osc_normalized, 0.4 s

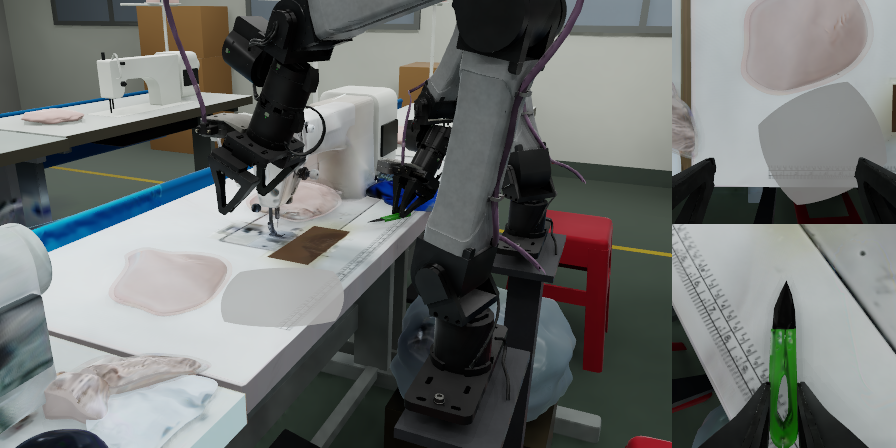R 266 -331 14, 29 51 -81, 86 -52 -2, 17. L 321 161 173, 42 1 -91, 1 -100 0, 89. Camera -122 822 407, 40 -86 -33, -91 -42 0

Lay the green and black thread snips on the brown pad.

[-0.001, 0.000, 0.000, 0.004, -0.009, -0.001, 0.21, 0.000, 0.000, 0.000, 0.000, 0.000, 0.000, -1.00]
